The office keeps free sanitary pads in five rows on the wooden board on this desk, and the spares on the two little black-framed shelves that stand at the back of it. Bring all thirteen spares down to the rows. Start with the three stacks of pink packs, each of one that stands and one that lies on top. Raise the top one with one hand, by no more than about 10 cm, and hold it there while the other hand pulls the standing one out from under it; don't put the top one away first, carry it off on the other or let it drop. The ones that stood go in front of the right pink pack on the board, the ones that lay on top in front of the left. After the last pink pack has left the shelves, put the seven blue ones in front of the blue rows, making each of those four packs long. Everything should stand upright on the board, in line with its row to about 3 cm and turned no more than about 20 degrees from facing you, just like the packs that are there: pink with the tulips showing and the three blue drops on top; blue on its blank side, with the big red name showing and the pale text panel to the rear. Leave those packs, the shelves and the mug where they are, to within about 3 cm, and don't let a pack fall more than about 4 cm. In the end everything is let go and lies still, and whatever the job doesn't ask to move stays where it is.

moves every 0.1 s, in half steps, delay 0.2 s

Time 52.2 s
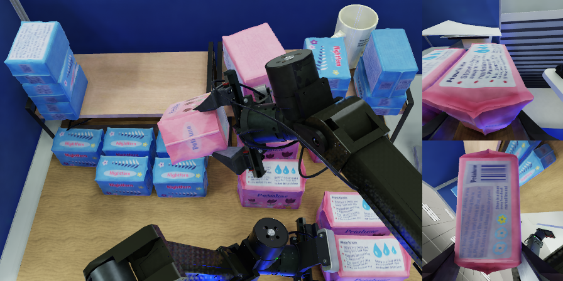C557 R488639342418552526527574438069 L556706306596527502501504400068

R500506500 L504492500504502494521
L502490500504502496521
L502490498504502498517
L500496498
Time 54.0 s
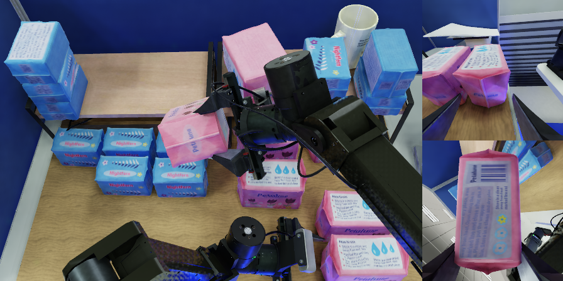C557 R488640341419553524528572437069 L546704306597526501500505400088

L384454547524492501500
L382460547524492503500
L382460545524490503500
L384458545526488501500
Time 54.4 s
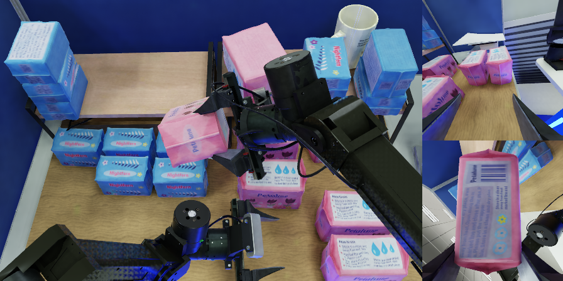C557 R488640341419553524528572437069 L520693314597523510506517402088

L384456543526486501500
L384456541526484503500
L386452539528482502500
L388450538528482502500
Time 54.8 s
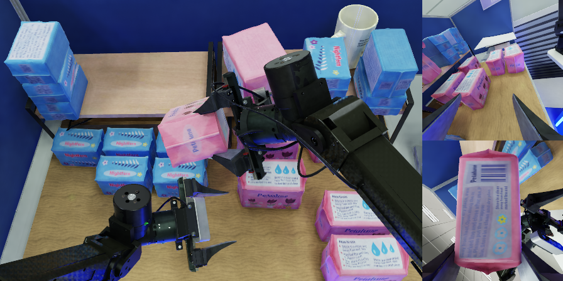C557 R488640341419553524528572437069 L500683322595520522515532407088

L400434540530484502500
L412422539532484504500
L432404540534490504500
L446398539532492504500
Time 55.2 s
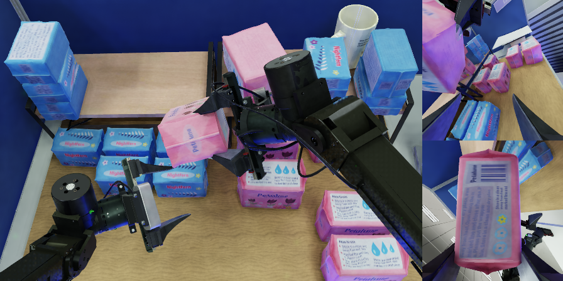C557 R488640341419553524528572437069 L476668331591513540527554420088

L464416530526496503500
L475434521520498503500
L487470513508498502500
L494492506
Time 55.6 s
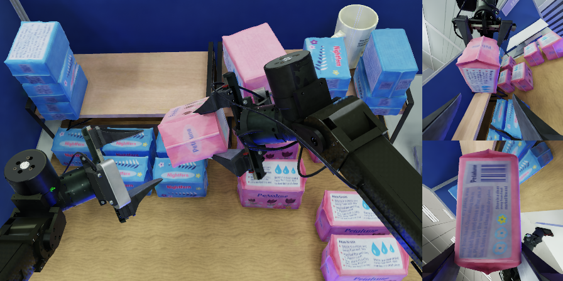C557 R488640341419553524528572437069 L466649338588505547530571436088

L498506504
L498506504
L498506504
L498506504
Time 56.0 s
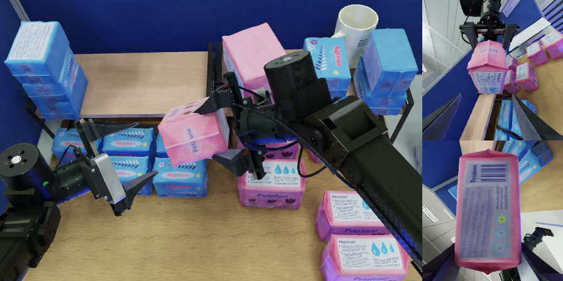C557 R488640341419553524528572437069 L465646338588504547530573438088

L498506504
L498504504
L498502504
hold
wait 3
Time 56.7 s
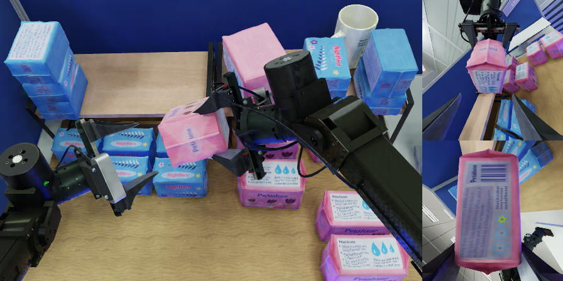C557 R488640341419553524528572437069 L465646339588504547530573438088

L519502511498502500500
L539506522496504500500
L552506527
L554502527
L548498525
L541498522
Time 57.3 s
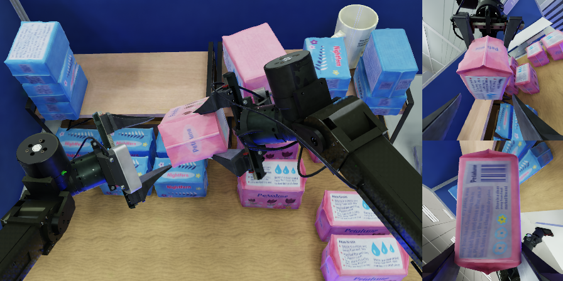C557 R488640341419553524528572437069 L473648343589506546528571436088

L531498516
L527496510
L518494507
L512494505
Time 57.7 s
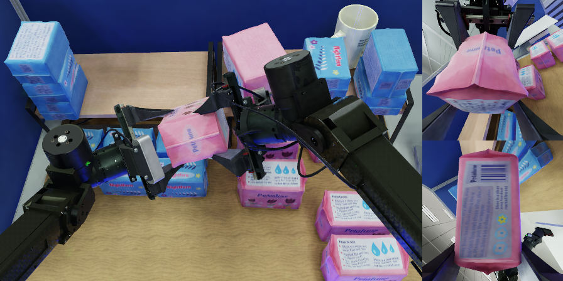C557 R488640341419553524528572437069 L480649347589507546528571436088

L506496504502502498460
L504496500502502498460
L502496498502502498460
L502494498502502498460
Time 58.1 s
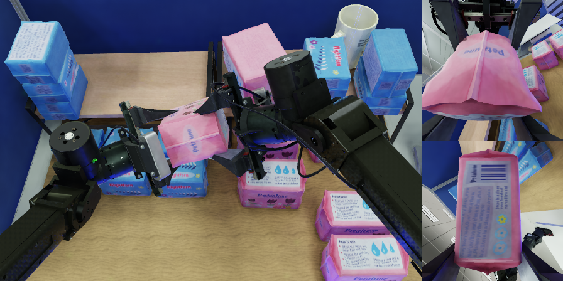C557 R488640341419553524528572437069 L482649348588506546528571436073

L502494498502502498460
L502494496502502498460
L502494498
L502494498
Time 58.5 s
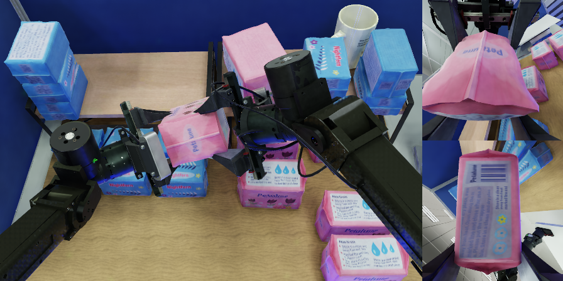C557 R488640342419553525528572437069 L482649348589506546528571436070

L502496498
L502496498
L502496496
L500496498
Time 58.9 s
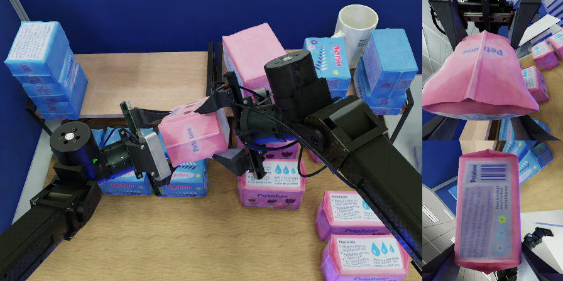C557 R488640342419553525528572437069 L482649348589506546528572436070

L502496498
L502496498
L502498498
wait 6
R500502500500500500521
R500502500500500500521
R500502500500500500517
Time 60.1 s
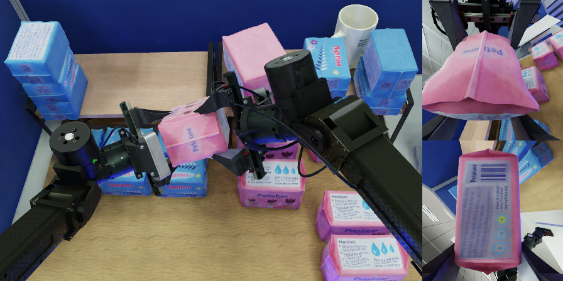C557 R488640341418552524528572437070 L482648348589505546529571436070

R504504502 L494504506
R504504502 L492504506502494504490
R504502502 L492504506500494504490
R504502502 L496504504
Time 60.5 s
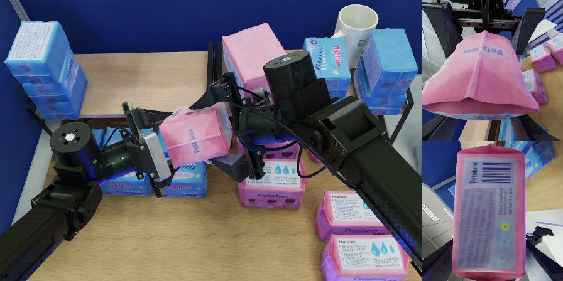C557 R488640341418552524528573437088 L483648347590504543528571435070

R526488495 L498502502
R549472485
R577454474 L508504498480490495490
R590446465 L516508495457482488490
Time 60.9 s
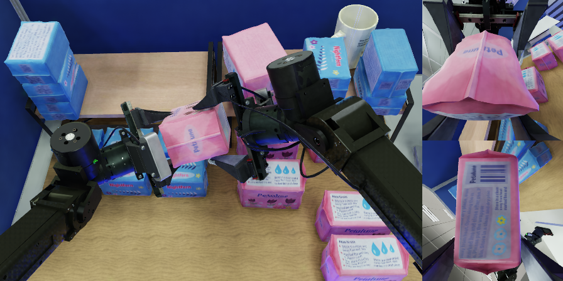C557 R489640341418553524528572436088 L482648348589506545528571436070

R604464470504508494500 L525518487429470480490
R611480474507520490500 L529530482408460475490
R619496479513532485500 L531536478398454472490
R623506485515538485500 L529536476396450468490
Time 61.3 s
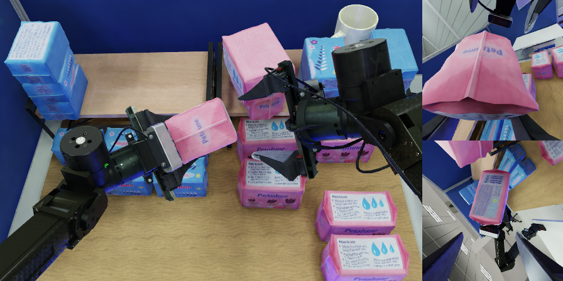C557 R507630337419552528525573437088 L485649347584511553539554426070

R606506492515534487500 L528536470398446466490
R582504495515528489500 L528538466398444466490
R542504500510516493500 L530540462400440466490
R514502503504506496500 L532544458402436466490
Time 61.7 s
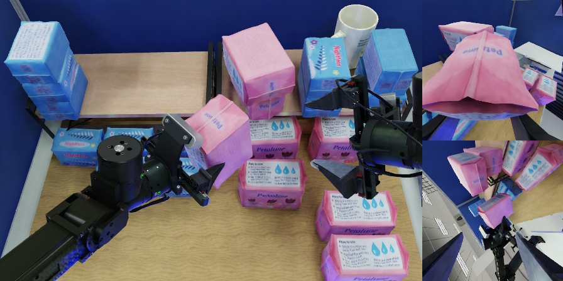C557 R532629332434555551517577439088 L492656341569538562570487430070

R502502506 L533550454402432466490
R500504506 L531552450404430467490
R500504504 L533552448406428471490
R500504504 L535552446406426473490
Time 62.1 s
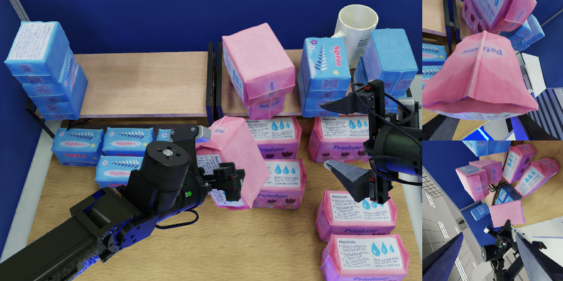C557 R536629332438555556515579440088 L499663332556561556580442484070

L537556450409424477490
L537558454409422479490
L546562463409422481490
L552564469409422481490
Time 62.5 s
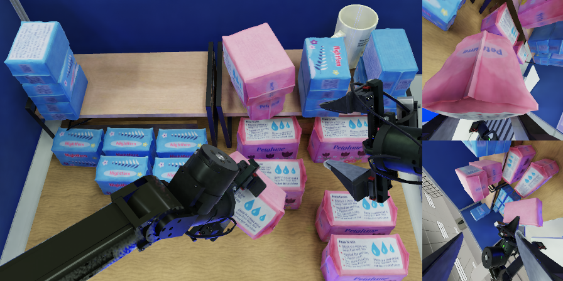C557 R536629332438555556516579440088 L508671323546580538560440553070

L551568485415428485490
L548570495419436487490
L531560508443456491490
L515550515466474496490
